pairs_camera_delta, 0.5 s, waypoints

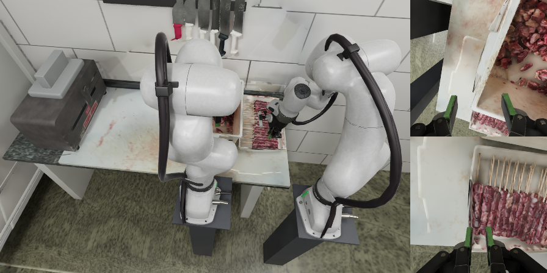R 335 -11 1258, -15 50 85, -5 -86 50, 22. L 51 -77 1172, 9 70 71, -21 -69 70, 65. Camera 1189, 1 -58 -81

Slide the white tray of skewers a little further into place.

R: position x=+6 y=+4 z=-9 rotation rx=-1.4 ry=+0.6 rz=+0.7 grip=+1 | L: position x=-3 y=+2 z=-3 rotation rx=+0.4 ry=+0.1 rz=+0.0 grip=-1
